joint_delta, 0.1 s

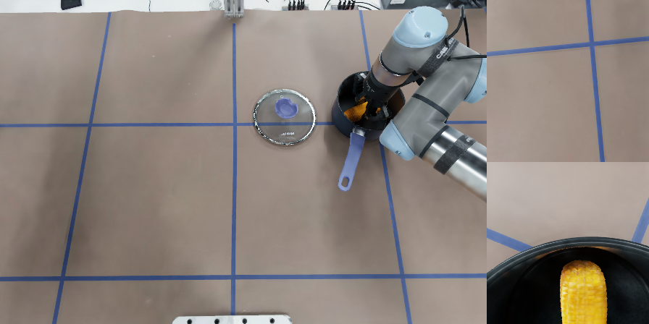R joints 52 -58 73 -72 123 118, 618 -352 30, 0 0 -100, -94 -35 0, 34. L joints -90 -84 -95 -92 -134 4, 452 844 209, 0 3 -100, -9 -100 -3, 88. Camera 205 -32 784, 34 0 -94, -1 -100 0

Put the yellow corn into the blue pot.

R500500500500500500516
